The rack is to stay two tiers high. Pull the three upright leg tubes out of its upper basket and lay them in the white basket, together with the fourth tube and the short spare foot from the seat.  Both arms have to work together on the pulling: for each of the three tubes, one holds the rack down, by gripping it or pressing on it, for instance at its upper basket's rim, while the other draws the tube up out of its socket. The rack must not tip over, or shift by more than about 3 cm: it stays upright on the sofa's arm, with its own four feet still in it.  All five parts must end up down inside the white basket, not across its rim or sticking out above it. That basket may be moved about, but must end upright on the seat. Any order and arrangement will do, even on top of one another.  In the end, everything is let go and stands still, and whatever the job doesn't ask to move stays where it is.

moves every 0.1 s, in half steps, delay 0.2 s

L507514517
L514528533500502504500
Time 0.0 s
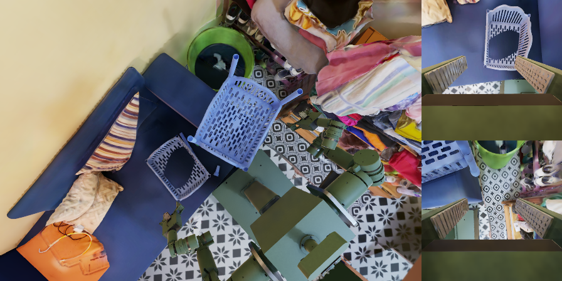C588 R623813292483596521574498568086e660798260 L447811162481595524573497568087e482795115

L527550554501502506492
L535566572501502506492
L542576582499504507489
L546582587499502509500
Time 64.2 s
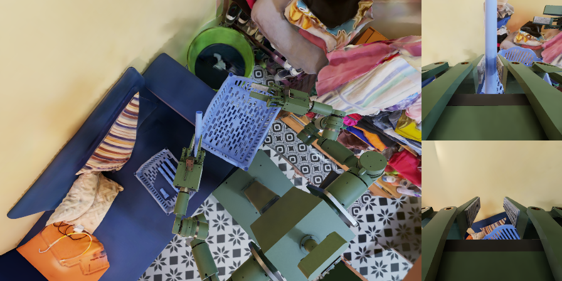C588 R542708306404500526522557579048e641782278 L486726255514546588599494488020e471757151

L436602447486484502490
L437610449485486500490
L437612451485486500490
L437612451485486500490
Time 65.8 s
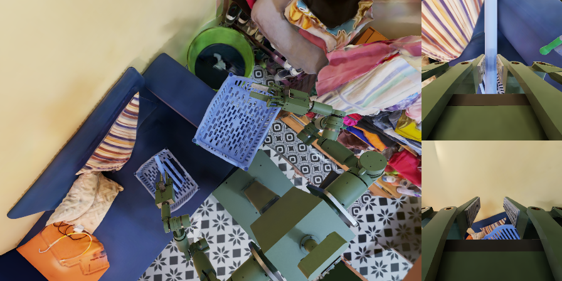C588 R542708306404500526522557579048e641782278 L431820207476580554592500540020e476794104

L459608430484478498490
L461610430484478498490
L463610429484478498490
L468614442488480497490
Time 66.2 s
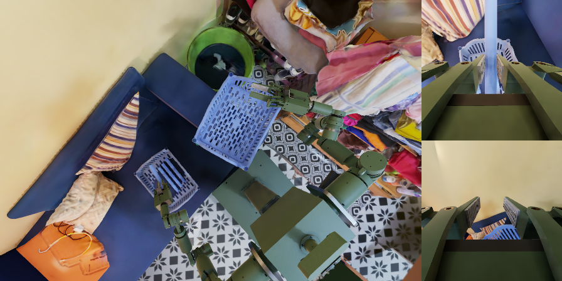C588 R542708306404500526522557579048e641782278 L423842193470586541585504553020e481798098

L474622450489484496490
L483620466493490499490
L493616479496494500490
L499588487
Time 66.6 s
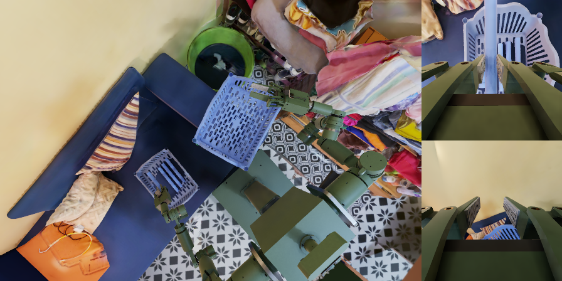C588 R542708306404500526522557579048e641782278 L416871181467590529577508564020e486800094

L500562496
L500532500
L502506499
hold
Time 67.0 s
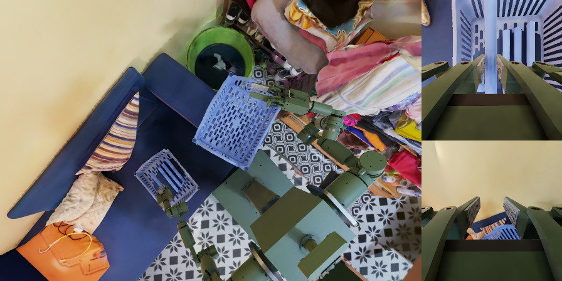C588 R542708306404500526522557579048e641782278 L415885179467590527576508564020e488801094

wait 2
L500522500
L501546497
L501556497
L502560499
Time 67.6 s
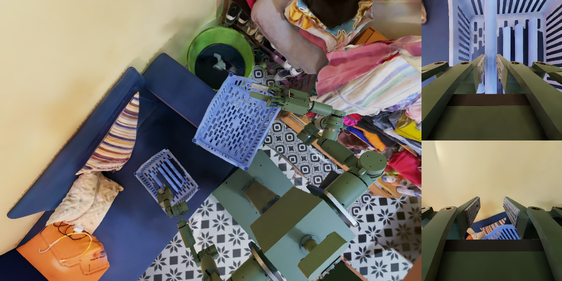C588 R542708306404500526522557579048e641782278 L415889179467590527576508565020e489802095

L500548500
L500534500
L500530500
L500530500
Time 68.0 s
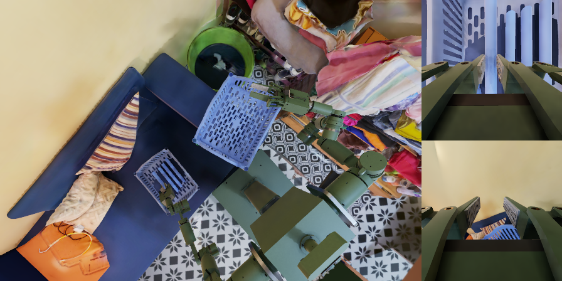C588 R542708306404500526522557579048e641782278 L416901179467590527576508565020e489802097

L500518500500502500515
L500506500500502500515
L500500500500500500514
L500500500500500500505
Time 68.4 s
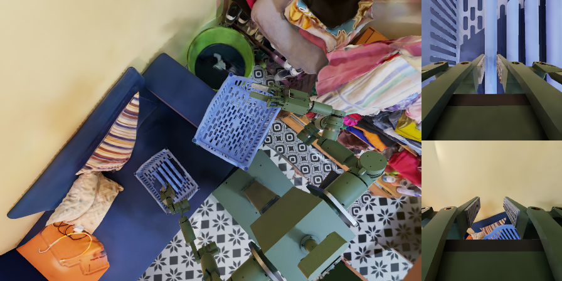C588 R542708306404500526522557579048e641782278 L416905179467590528576508564029e489801099

hold
hold
hold
L500472500
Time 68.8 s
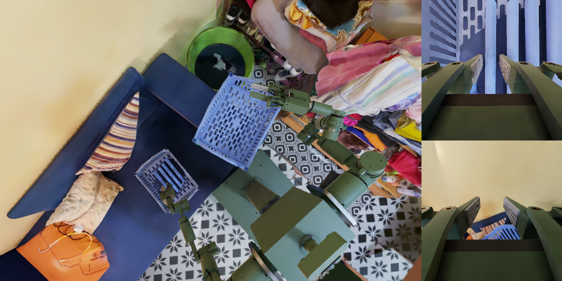C588 R542708306404500526522557579048e641782278 L416905179467590528576508564033e489801098

L500446500
L500416500
L500390500
L504378498500500500506
L506370498500500500506
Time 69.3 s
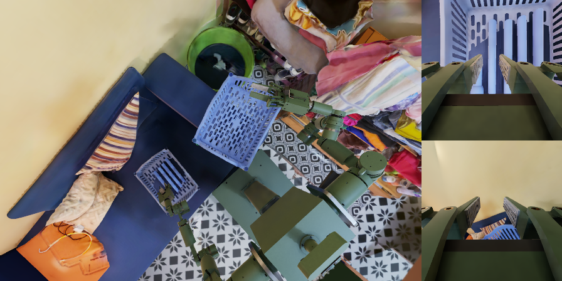C588 R542708306404500526522557579048e641782278 L416890179467590527576508564033e488801095

L506374498501500502512
L507382495503500501509
L507410495502500499510
L502434499500500500506
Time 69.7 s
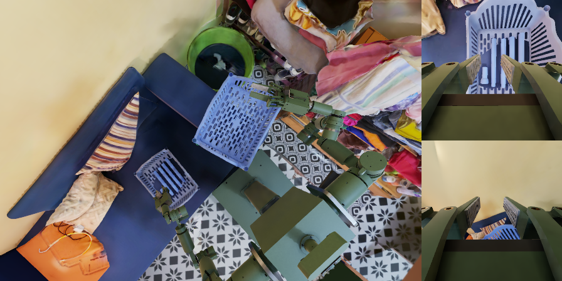C588 R542708306404500526522557579048e641782278 L417862178467590527576509564042e486800093

L501466502
L499492503
hold
hold
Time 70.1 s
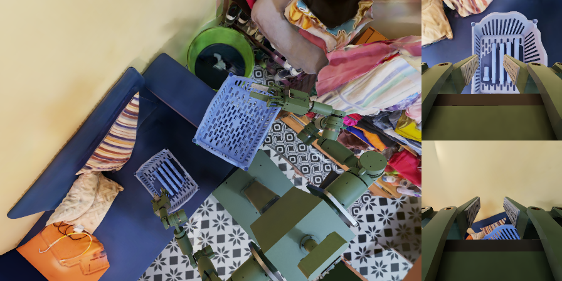C588 R542708306404500526522557579048e641782278 L418851177467591527576508564049e483799094

hold
hold
hold
hold
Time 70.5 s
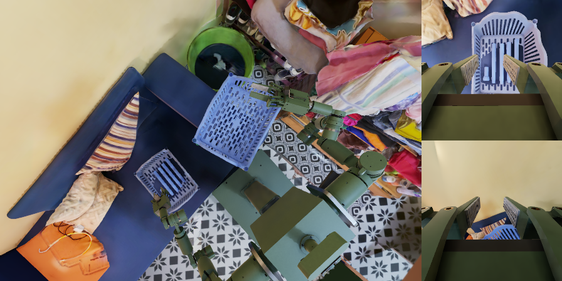C588 R542708306404500526522557579048e641782278 L418851177467591527576508564049e483799094

hold
hold
hold
hold
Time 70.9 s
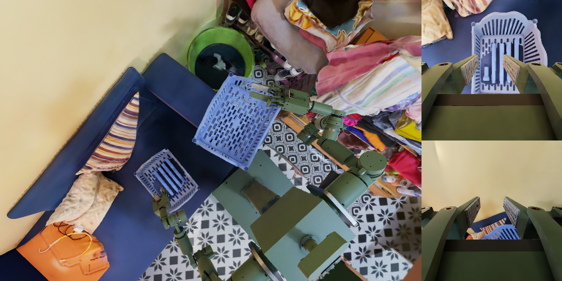C588 R542709306404500526522557579048e641782278 L418851177467591527576508564049e483799094

hold
hold
hold
hold
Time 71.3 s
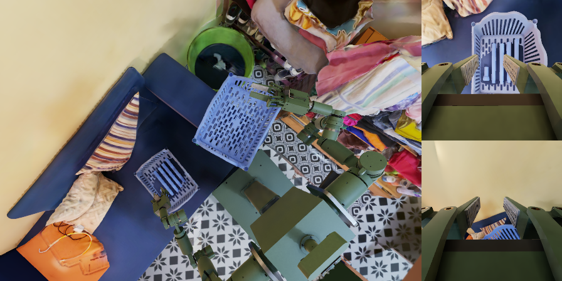C588 R542709306404500526522557579048e641782278 L418851177467591527576508564049e483799094

done
